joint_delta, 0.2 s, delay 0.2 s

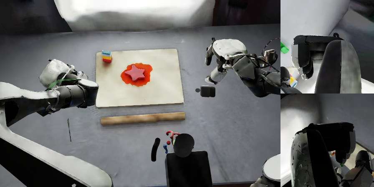R joints -39 -52 48 71 36 -104, 434 -172 90, 9 74 -67, -99 14 1, 44, tips 43 107 70, 44 38 76, 27 74 5, 42 71 -8, 54 69 -23. L joints 42 -63 56 73 78 -88, 453 283 55, 32 -23 -92, 44 89 -7, 43, tips 2 -103 81, 0 -34 82, 20 -69 19, 39 -66 14, 58 -65 9. Camera -102 93 1013, 45 -3 -89, -7 -100 0

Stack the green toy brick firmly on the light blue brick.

R500500500500500500504t500500500i500500500 L544460542518478464506t500500500i500499500
